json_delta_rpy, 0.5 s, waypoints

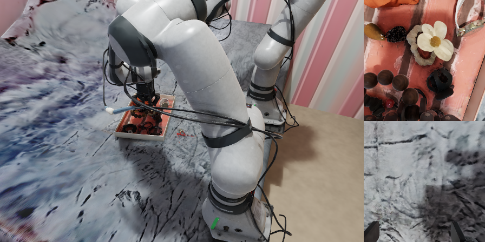R 370 -448 214, 0 0 -100, 11 -99 0, 89. L 481 -24 87, 1 -3 -100, -85 -53 1, 21. Camera -21 701 767, 30 -69 -66, -91 -40 0

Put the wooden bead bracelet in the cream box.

{"right": {"position": {"x": 0.1, "y": 0.1, "z": -0.1}}, "left": {"position": {"x": 32.8, "y": -12.5, "z": -43.8}, "rotation": {"roll": 1.2, "pitch": 0.6, "yaw": -7.3}, "grip": 0.00}}
